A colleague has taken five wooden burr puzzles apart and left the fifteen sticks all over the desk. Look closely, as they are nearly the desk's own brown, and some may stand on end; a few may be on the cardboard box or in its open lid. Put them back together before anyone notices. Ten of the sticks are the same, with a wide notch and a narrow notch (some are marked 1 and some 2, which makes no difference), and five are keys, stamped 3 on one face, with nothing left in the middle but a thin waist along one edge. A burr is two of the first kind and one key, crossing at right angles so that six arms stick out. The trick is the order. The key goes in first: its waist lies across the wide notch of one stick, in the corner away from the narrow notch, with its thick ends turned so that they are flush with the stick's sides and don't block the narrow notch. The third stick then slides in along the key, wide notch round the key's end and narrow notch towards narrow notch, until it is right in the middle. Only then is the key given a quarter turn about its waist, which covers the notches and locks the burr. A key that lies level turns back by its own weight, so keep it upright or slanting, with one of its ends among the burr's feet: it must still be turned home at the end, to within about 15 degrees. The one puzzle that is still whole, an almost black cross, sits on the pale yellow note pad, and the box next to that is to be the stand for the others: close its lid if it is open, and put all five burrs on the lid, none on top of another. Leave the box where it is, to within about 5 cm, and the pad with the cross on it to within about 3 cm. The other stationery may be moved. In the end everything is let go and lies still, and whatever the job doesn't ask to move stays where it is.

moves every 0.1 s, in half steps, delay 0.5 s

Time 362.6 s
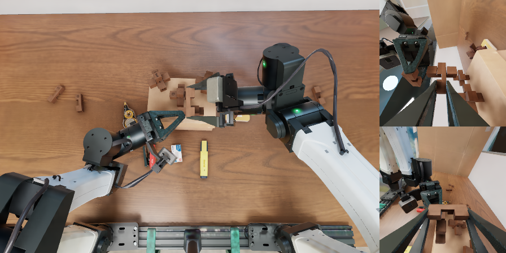C576 R500612297403524505500479598061 L498625295591495542500599511018

R496506495
R498504496
hold
hold
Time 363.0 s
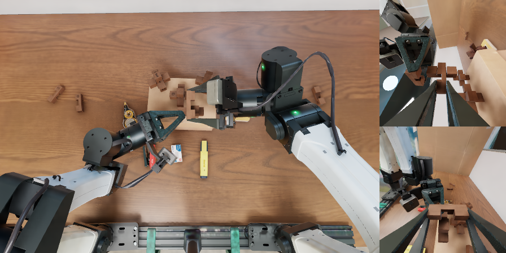C576 R500614296403525505500481598061 L498625295591495542500599511018

hold
hold
R498500499
R498502496
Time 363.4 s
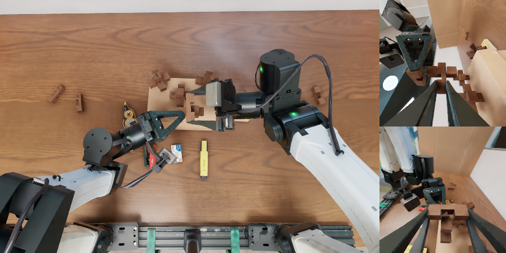C576 R500615295403525504499481598061 L498625295591495542500599511018

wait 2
R502496501
R502496501
R502494501
R502496501
R502496501
